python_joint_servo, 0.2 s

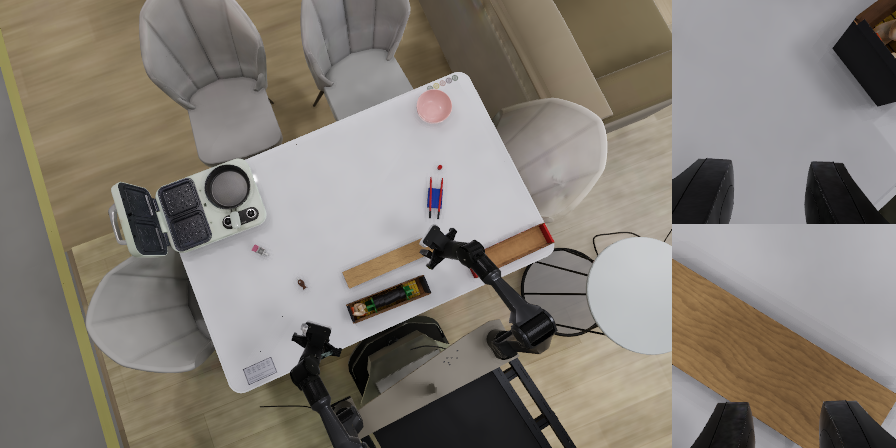R joints 8 97 -71 17 46 -32, 389 -191 103, 32 27 -91, 52 -85 -7, 24. L joints 7 78 -54 -27 59 62, 286 253 151, 29 -32 -90, -69 -72 3, 25. Camera 401 135 1497, 13 -5 -99, -42 -91 -1
right.servo_j([0.136, 1.699, -1.243, 0.299, 0.810, -0.553])
right.gripper.move(0.024)
left.servo_j([0.131, 1.354, -0.948, -0.468, 1.032, 1.084])
left.gripper.move(0.025)

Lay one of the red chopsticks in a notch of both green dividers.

right.servo_j([0.124, 1.720, -1.287, 0.232, 0.771, -0.432])
right.gripper.move(0.026)
left.servo_j([0.176, 1.354, -0.935, -0.440, 1.005, 1.021])
left.gripper.move(0.026)
